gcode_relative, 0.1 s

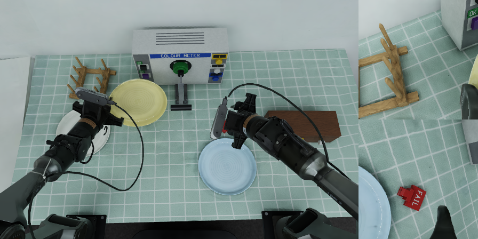R 294 -141 175, 57 19 -80, 82 -27 51, 39. L 358 222 148, 82 -17 -55, -31 -93 -17, 2. Camera 3 -5 858, 38 2 -92, 0 -100 -2

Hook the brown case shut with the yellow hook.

T1 G91 G1 X1.0 Y13.6 Z3.8 A-1.4 B-1.3 C3.2 S40.0
T2 G91 G1 X9.5 Y-2.9 Z6.5 A1.3 B-2.9 C-1.9 S0.0
